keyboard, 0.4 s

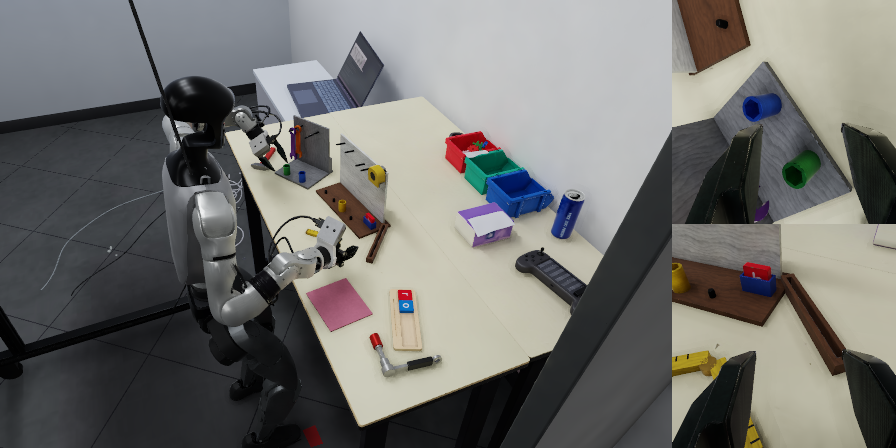R 29 842 932, 58 32 75, 79 1 -61, 46. L -171 834 1284, 56 81 -19, -83 53 -20, 43. Camera 913, 0 64 77, 100 0 0

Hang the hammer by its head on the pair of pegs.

L> a31 f15 w60 i17 e10 j16 x1
